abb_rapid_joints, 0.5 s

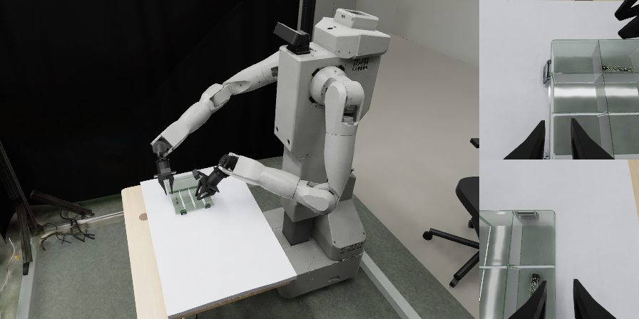R joints -55 -32 74 64 -24 -11 57, 674 -57 68, 0 66 -75, 100 -1 -1, 23. L joints 9 18 -40 -105 57 39 -59, 554 25 74, 70 -1 -71, -1 -100 1, 23. Camera 811 1260 1131, -29 -77 -56, -94 35 0
T_ROB_R: MoveAbsJ [-55.0,-32.3,73.8,63.7,-23.9,-11.3,56.9], vmax, fine, tool0;
T_ROB_R: g_MoveTo 22.8;
T_ROB_L: MoveAbsJ [8.7,17.8,-39.8,-104.6,57.5,39.3,-58.9], vmax, fine, tool0;
T_ROB_L: g_MoveTo 22.6;

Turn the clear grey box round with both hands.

T_ROB_R: MoveAbsJ [-54.4,-32.1,74.3,64.1,-23.3,-11.2,55.6], vmax, fine, tool0;
T_ROB_R: g_MoveTo 23.6;
T_ROB_L: MoveAbsJ [8.4,17.9,-39.1,-104.0,58.5,39.9,-58.7], vmax, fine, tool0;
T_ROB_L: g_MoveTo 23.7;
